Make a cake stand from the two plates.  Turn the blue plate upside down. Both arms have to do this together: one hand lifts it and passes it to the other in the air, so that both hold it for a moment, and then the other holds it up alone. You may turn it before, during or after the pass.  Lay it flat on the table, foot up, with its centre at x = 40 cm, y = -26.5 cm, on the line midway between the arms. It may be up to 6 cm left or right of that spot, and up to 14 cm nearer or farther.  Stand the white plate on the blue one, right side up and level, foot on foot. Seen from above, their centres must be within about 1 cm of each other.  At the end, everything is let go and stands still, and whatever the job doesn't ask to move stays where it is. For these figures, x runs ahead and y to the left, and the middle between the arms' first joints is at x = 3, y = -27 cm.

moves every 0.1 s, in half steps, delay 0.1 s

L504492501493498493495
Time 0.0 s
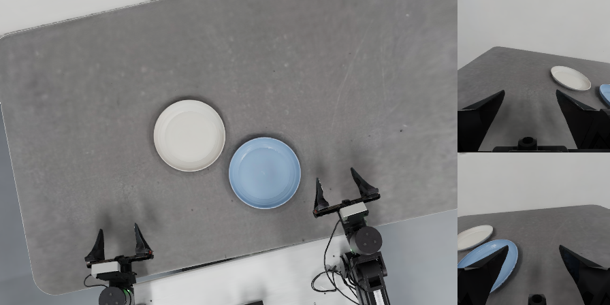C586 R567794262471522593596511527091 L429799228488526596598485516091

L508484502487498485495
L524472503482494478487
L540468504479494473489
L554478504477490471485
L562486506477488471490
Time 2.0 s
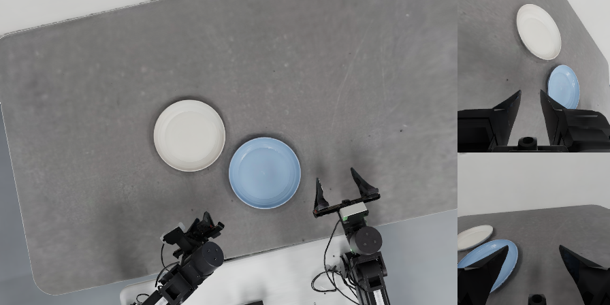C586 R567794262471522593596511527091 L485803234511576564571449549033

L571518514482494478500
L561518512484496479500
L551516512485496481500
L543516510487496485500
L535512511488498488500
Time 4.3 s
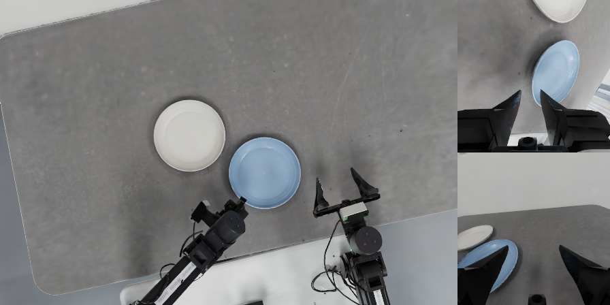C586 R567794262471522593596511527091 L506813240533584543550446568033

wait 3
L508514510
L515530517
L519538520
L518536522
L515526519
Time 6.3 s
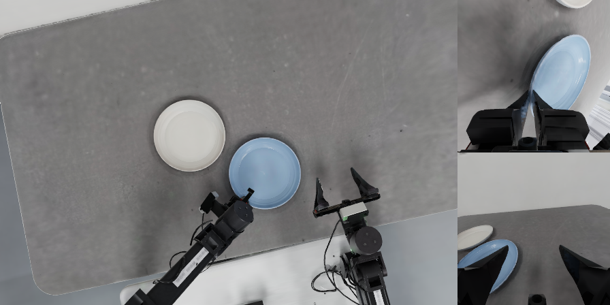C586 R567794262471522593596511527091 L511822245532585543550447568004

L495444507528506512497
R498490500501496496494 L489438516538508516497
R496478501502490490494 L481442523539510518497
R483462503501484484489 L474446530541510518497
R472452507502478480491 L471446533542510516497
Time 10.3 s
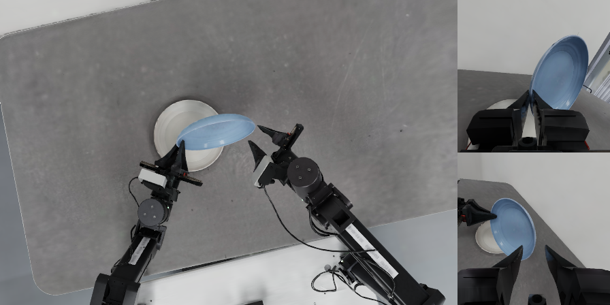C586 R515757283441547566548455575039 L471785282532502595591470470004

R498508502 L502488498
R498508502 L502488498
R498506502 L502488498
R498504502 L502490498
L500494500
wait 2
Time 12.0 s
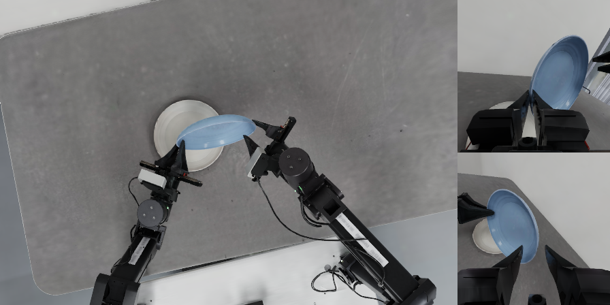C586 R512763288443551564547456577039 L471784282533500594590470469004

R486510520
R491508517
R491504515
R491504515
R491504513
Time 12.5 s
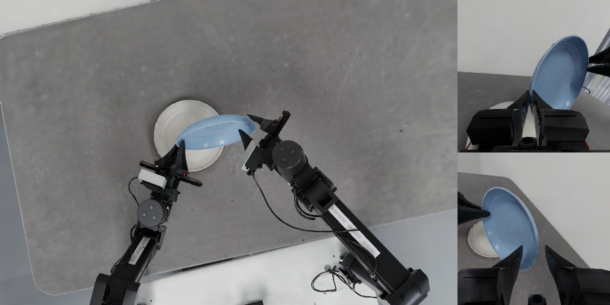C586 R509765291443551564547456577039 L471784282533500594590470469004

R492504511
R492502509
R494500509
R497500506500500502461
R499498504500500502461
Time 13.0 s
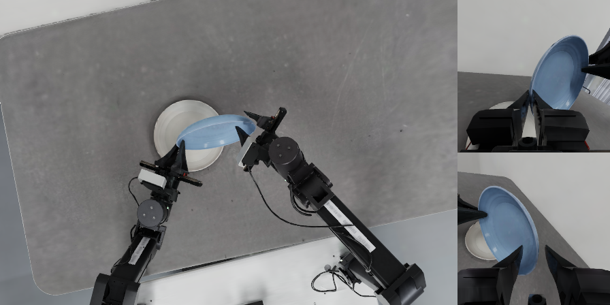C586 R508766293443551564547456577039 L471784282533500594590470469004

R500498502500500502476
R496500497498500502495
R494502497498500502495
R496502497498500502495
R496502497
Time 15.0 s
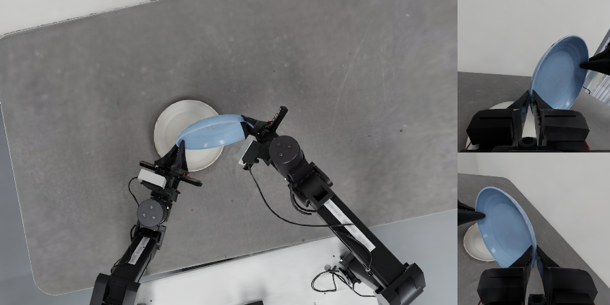C586 R508766294443551564548457576005 L471784282533499595590470469008

L500502500498500500519
R508492510506504501495 L500504500
R508492510506504501495 L500506500
R505492507 L500506500
R503490507 L500506498
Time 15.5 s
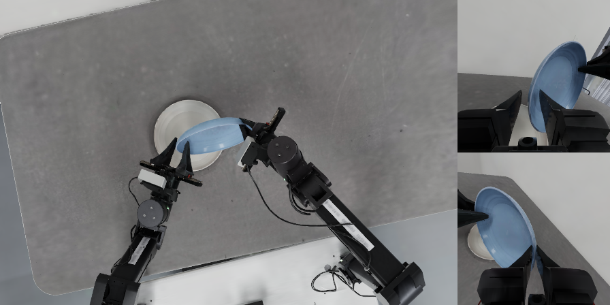C586 R507768293442552563547458578005 L471783282533498594590470468030

R503490507 L490508476
R503490505 L483508452
R500490502511500498495 L473508438493498497500
R496490501519496496495 L470510433487498493500
R498488502517496497495 L480512455487498495500
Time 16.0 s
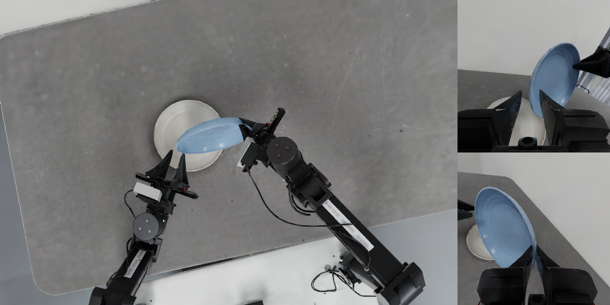C586 R507768292442551564546456577005 L468783273532500595590469470030

R496486499523496496495 L482522468476496489500
R491486496532494494495 L478528467464494485500
R487486495538492491495 L472536466457490481500
R487484495540492492495 L472546468455488481500
R488480498540492492495 L472554474453488481500
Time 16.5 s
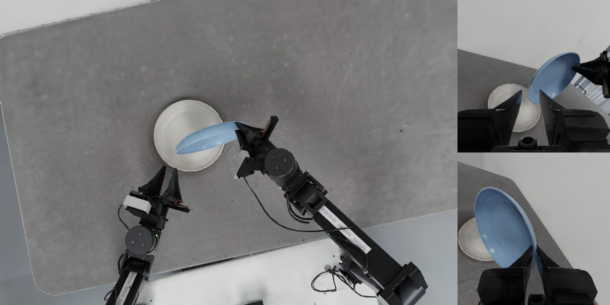C586 R504769290440542568538440570005 L463785264529514595587454480030

R489480496540492492495 L474552477453490481500
R489480496540492492495 L475546483455490479500
R489480496540492492496 L478544486457490479500
R489480496540492492496 L482546490457490479500
R487482493540492492496 L483546491457490479500
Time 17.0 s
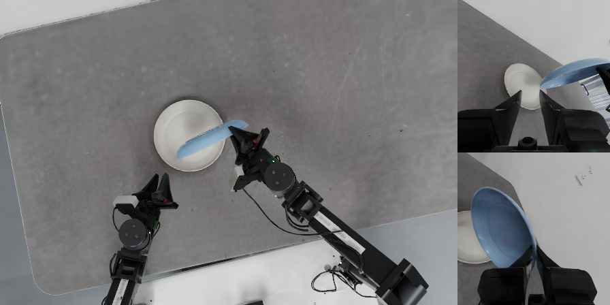C586 R500767288436527572526420554005 L457794261525540588579439506030

R487486493540492492496 L487546495456490477500
R487484493540492494496 L487548495456490477500
R487484493540492494496 L490548498455490479500
R487484491538490491496 L492546500457492479500
R487484491538490491496 L494546501457490479500
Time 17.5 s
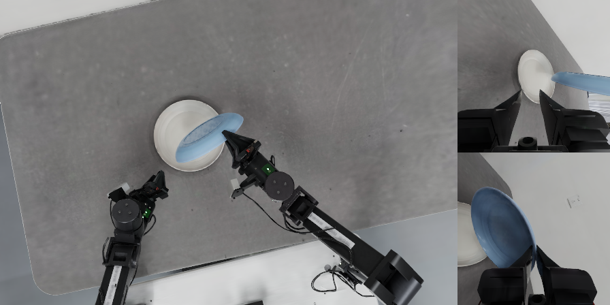C586 R497767285431512572516406531005 L454803262526562574567433532030

R487486491536492493496 L498542500459490480500
R491486494527496495496 L499530496470494486500
R495488495523496496496 L501524496476494489500
R497488495521496496496 L500522498476494489500
R495492495521496496496 L500524498476494489500
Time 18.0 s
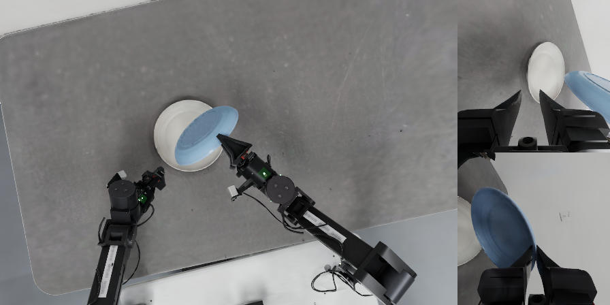C586 R494766283426501568509401512005 L454809264531574560557435551030

R496492497519498498496 L501522496478496490500
R498492498517498497496 L501520496478496490500
R498492498517498497496 L503518496478494490500
R496492497519498498496 L505520497478494490500
R500494500513500498496 L502514492483496493500
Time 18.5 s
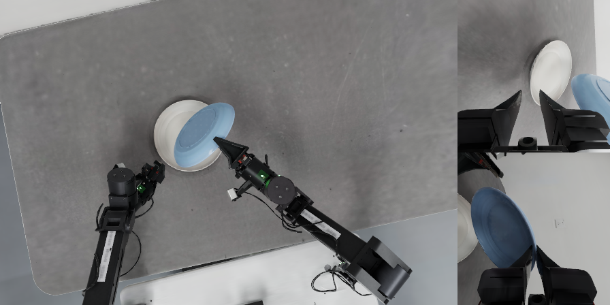C586 R492766282423495564506400500005 L454812265535579551550439562030

R504494503506502499496 L500510490490498498500
R506494503 L500506492494500499500
R506494503 L497506493
R506496503 L499506494
R506494503 L500506492
R506494503 L500506492
R506496503 L500506492
R506496503 L499506494
R506494503 L499506494
R506494503 L500504492
R506496503 L500504492
R506494503 L497506493
R506494503 L499506494
R506494503 L500504492
R506494503 L500504492
R506494503 L500506492
R506496503 L500506492
R506494503 L500504492
R506496503 L499504494
R506496503 L500506492
R504496503 L500506492
R503496505 L500506492
R504496503 L500506492
R504496503 L500506492
R504496503 L499504494
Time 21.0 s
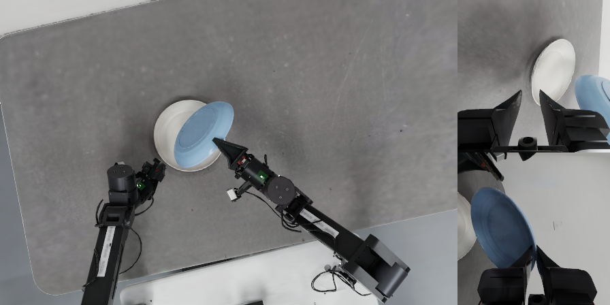C586 R491766281423494563505400497005 L455813265536580548548440564030

R504496503 L499504496
R504496503
R504496503
R504496503
R502498502
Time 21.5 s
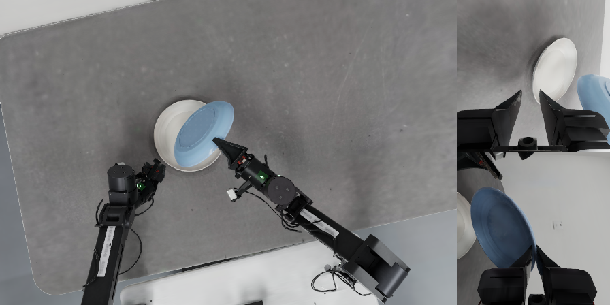C586 R492766281423494564505400496005 L455814264536581547548441565030

hold
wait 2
L508514512
L516530523
L521534529
L518530532
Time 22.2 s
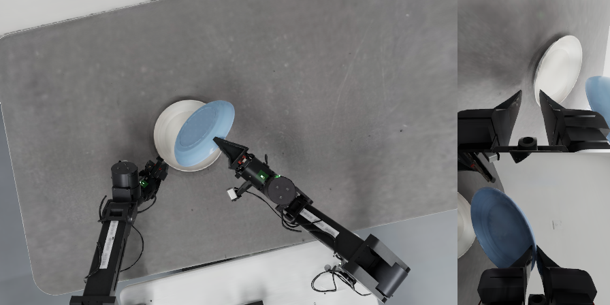C586 R492765282423494564505400496005 L457818266537581545548442566030

L513522529
L508520524
L503512517
L502506511
L501506504500496502470
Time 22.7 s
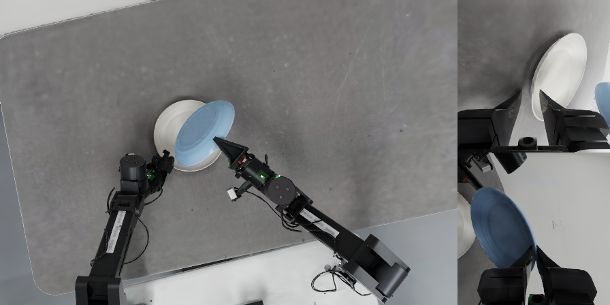C586 R492765282423494564505400496005 L459823270537581546548441565030

L500504502500496502470
L498502502500498502484
L494506497
L495508495
L495508495
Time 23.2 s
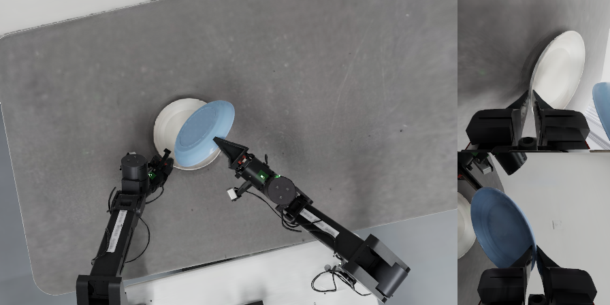C586 R492765282423494564505400496005 L460823272537580547548440564005

L495496495
L495482495
L465480489
L438480486
L431480489
L437482488
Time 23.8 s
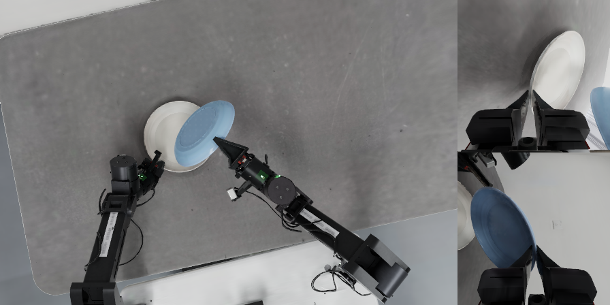C586 R492765282423494564505400496005 L452821269535582545547443568005

L440484484504504499497
L434484483
L459486490
L461486490504506499497
L451484490504506499497
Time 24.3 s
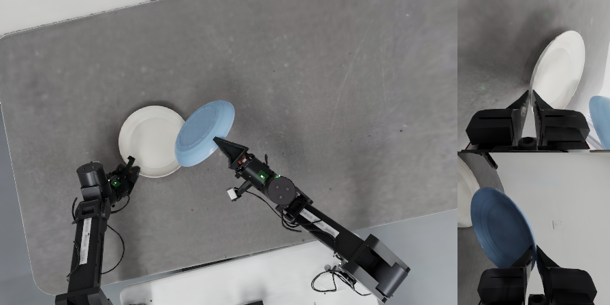C586 R492765282423494564505400496005 L437820265535582545546443568005

L429482488
L458486494
R497520504 L463488493504506499497
R493542507 L453486491503506496497
R493542505 L449488492
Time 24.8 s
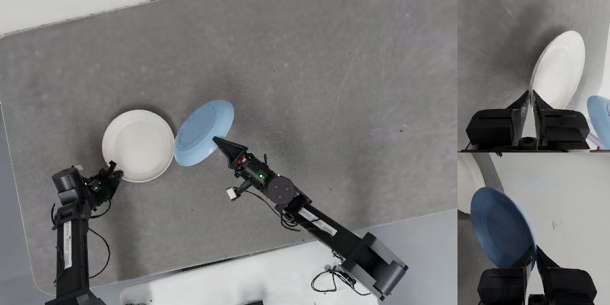C586 R491767282424493564505400496005 L424818262535582545547443567005

R495550505 L478492496
R495558507 L506494501503506496497
R495554505 L509492504505504497497
R500540502 L507492505
R500532498 L505492505
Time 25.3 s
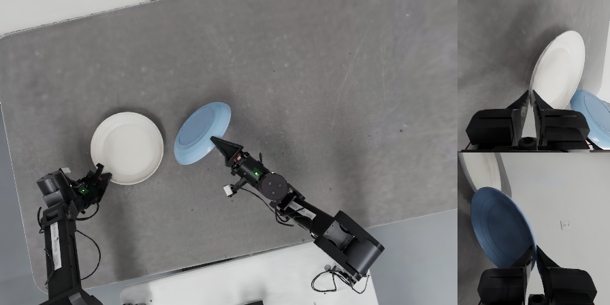C586 R489781284424494564504400496005 L419817261535582545547443567005

R510528492498500498514 L505492505
R517516485493500493508 L505492505
R529520477487500483521 L505494505
R536536470480500476515 L505492505
R539558469474500468525 L506494503
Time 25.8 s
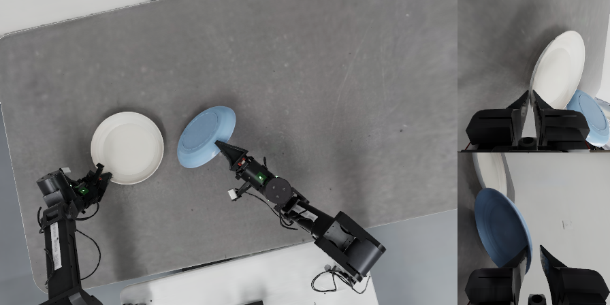C586 R493784281423499564500400499024 L419817261536582545547442567005

R539570467470500466518 L504494503
R534580472468500463526 L504494503
R529586475468500463518 L504494503
R524588480470498466526 L503494505
R520586483472498466519 L503494505
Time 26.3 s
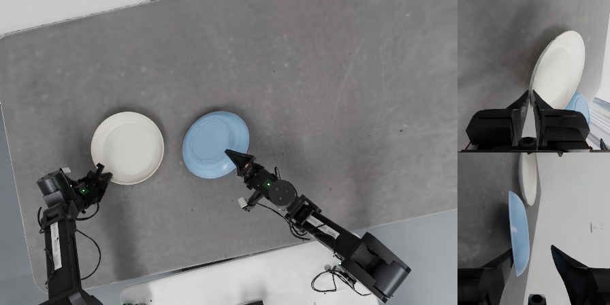C586 R501797275427530562477405520065 L419817261536582545547442567005

R510576490475498471520 L504494503
R503570493476498475512 L504494503
R503560493481500480506 L503494505
R506550491487500485500 L503494505
R513532484492498490500 L503494505
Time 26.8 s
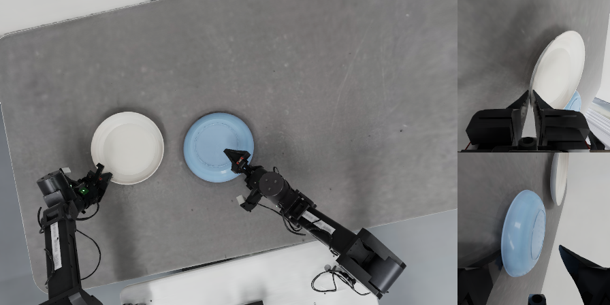C586 R502811274435552555460415533090 L419817261536582545547442567005

R520516480495498495500 L504494503
R528508473 L503494505
R532506470 L504494503
R535500466 L504496503
R537494465 L504496503
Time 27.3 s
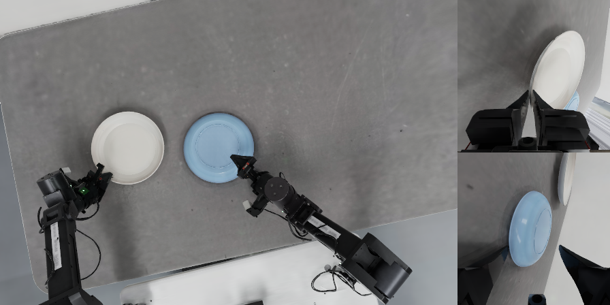C586 R507812270436554555458416535090 L419817261536581546547442567005

R543480459 L502494502
R543476457493498495500 L502496502
R536482464493498495500 L502496502
R528490469493498495500 L502496502
R526492472493498495500 L502496502
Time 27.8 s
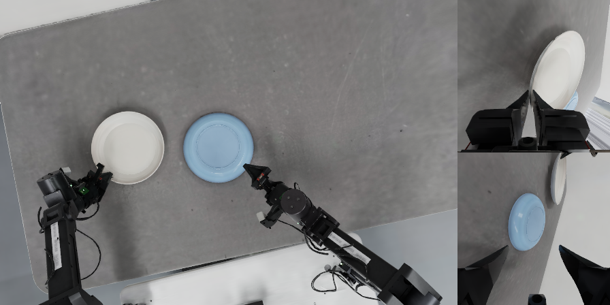C586 R515804263436553556459415534090 L419817261536581546547442567005

R521490478493498495500 L502496502
R516496479493498495500 L502496502
R514498482494496497500
R511498484494498497500
R509498485494498497500
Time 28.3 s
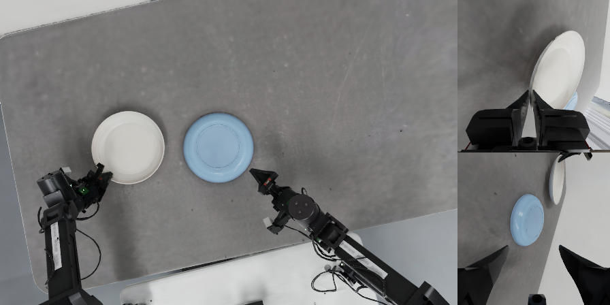C586 R519799260436554555459416534090 L419817262536581546547441566005

R511498486494498497500
R511498486
R509500487
R506504489496498497500
R504508491
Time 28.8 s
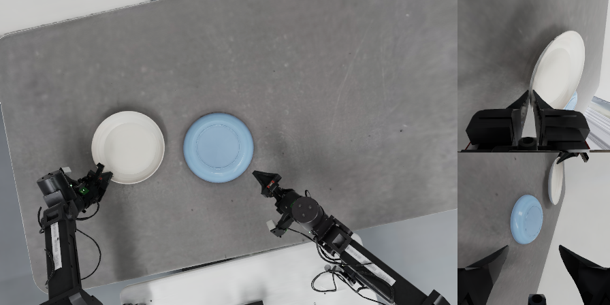C586 R520797259436554555459416534090 L419817262536581546547441566005

R503510493
R503510493494498497500
R503510493494498497500
R502510492
R502508492
R502508492
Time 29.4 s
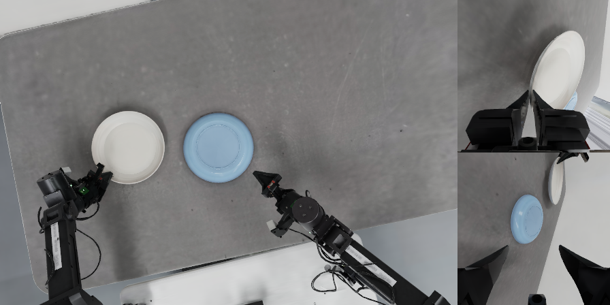C586 R520797259436554555458416535090 L419817262536581546547441566005

R502508492
R502508492
R502508492
R502508492
R501506494
R501504496
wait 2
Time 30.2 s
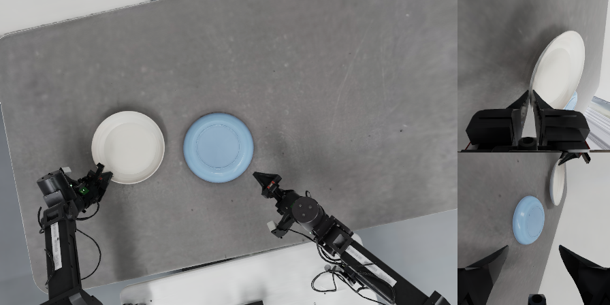C586 R521797258436555554457417536090 L419817262536581546547441566005

L518480500
L539460499
L559460499
L566476497
L566486495494496501497
L564494496494494501497
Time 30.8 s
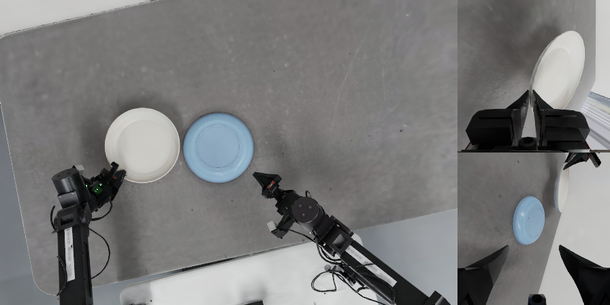C586 R521798258436556553457417536090 L432808263538580547549440563005

L565496499496494501497
L567500499498494502497
L567502501498494502497
L565504502497492504497
L565506502499492504497
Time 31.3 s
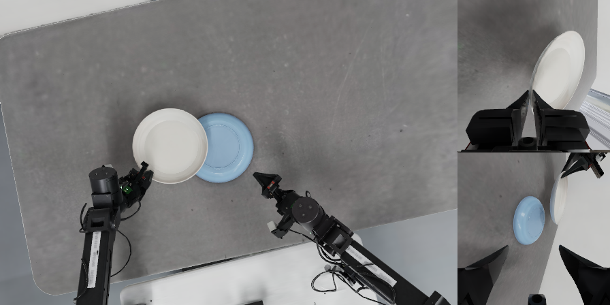C586 R521798258436556553457417536090 L451806262538581545549441564005

L565510502500492502497
L562512504500492502497
L556512505500492502497
L533512507499492504497
L526518505497492504497
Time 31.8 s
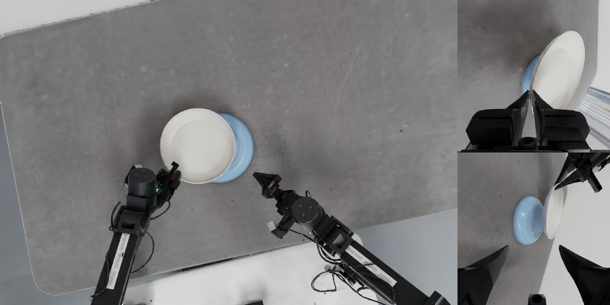C586 R521798258436556553457417536090 L468807262538580546549440564005

L524520505497492504497
L526516505499494504497
L519512508501494504497
L511512508501494504497
L507512507499494504497
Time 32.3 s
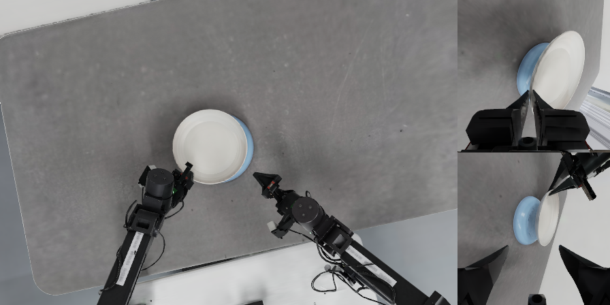C586 R521798258436556553457417536090 L475809262538581545549441565005

L507510507499494504497
L507510507501494504497
L507510507501494504497
L505510507502494502497
L499510506499494504497
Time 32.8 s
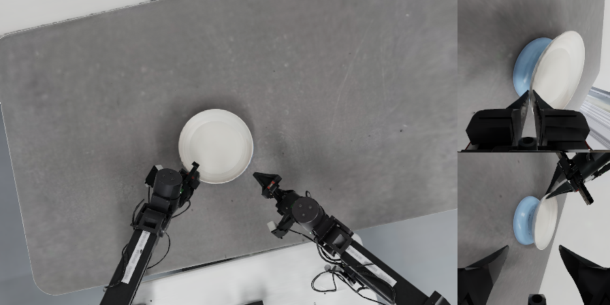C586 R521798258436556553457417536090 L479810262538581545548441565005

L493508507499494504497
L491510506499496504497
L491508504499496504497
L491508504499496504497
L491508504499496504497
L491508506499496504497
L491508504499496504497
L491508504499496504497
L491508504499496504497
L491508504499496504497
L491508504499496504497
L489508504499496504497
L491506502
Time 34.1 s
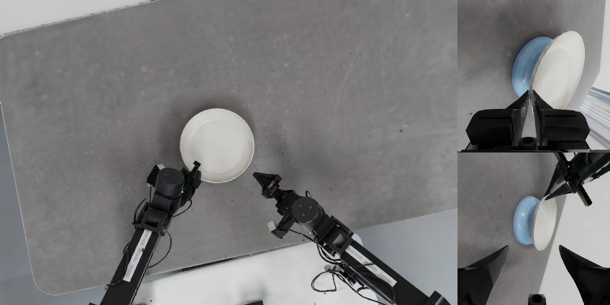C586 R521798258436556553457417536090 L480811263537581546548441565005

L494504501
L496504501
L496504501
L496504501
L496504501
L496504501
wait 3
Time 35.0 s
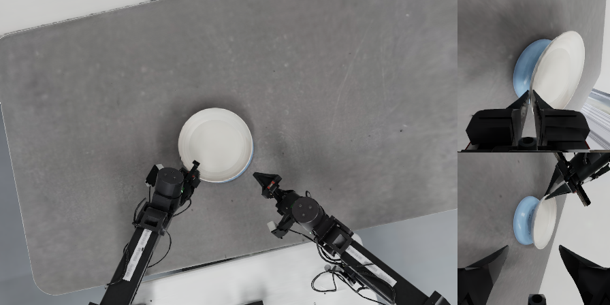C586 R521798258436556553457417536090 L479811263536581546548442566005

hold
L505506497
L509512494502498498497
L509516494
L509514498
L506510501
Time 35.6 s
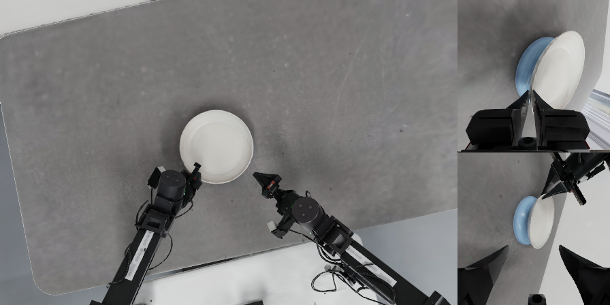C586 R521798258436556553457417536090 L480814262536581546547441566005

L504510501
L502506498
L502504500
hold
hold
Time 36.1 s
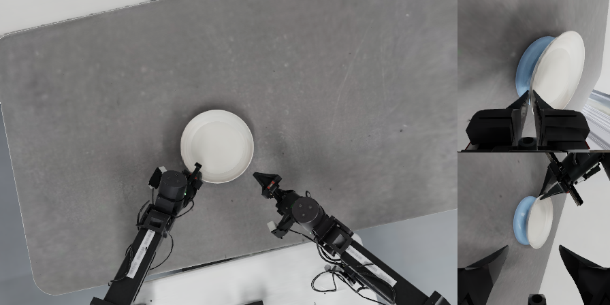C586 R521798258436556553457417536090 L480815262536581547547441565005

L500502498500502500521
L500502498500502500521
L501502496500502500514
L501504496
L501504494
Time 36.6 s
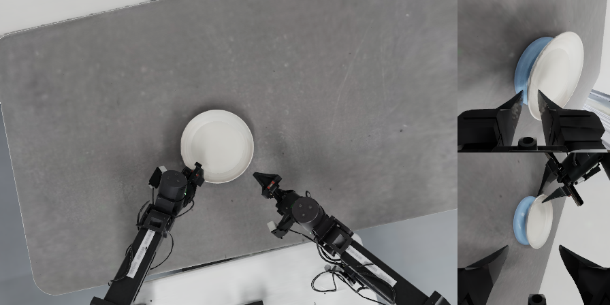C586 R521798258436556553457417536090 L480815263536580548547440565023

L501502496
L501502496
L496494489498502502505
L491484484498502502505
L483464470
L477450463
L470428453
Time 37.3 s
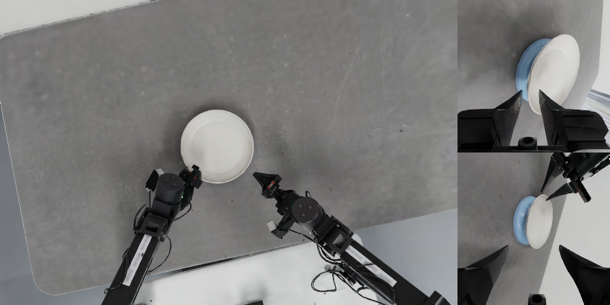C586 R521798258436556553457417536090 L478810260536580549547440565028

L468414447
L479442463
L492482480
L498508487
L500506490
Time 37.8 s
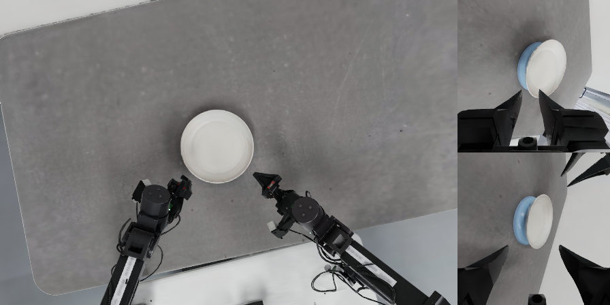C586 R521798258436556553457417536090 L473797254536580549547440565028

L500504492
L500504492
L502504492
L502504492
L502504492
L502504492
L499504494
L501502494
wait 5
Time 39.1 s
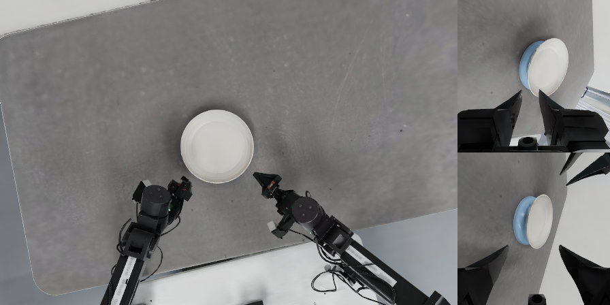C586 R521798258436556553457417536090 L473797253536581547548441565028

hold
hold
hold
hold
hold
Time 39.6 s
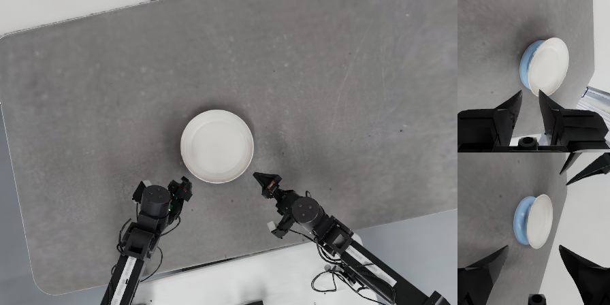C586 R521798258436556553457417536090 L473797253536581547548441565028

hold
hold
hold
hold
hold
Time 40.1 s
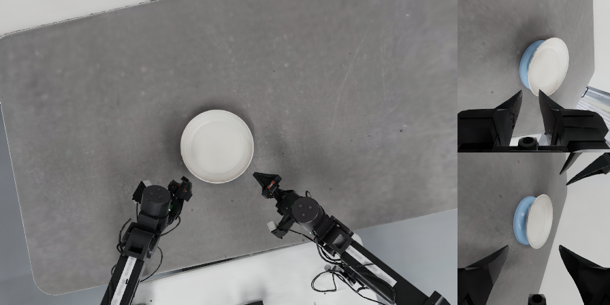C586 R521798258436556553457417536090 L473797253536581547548441565028

done
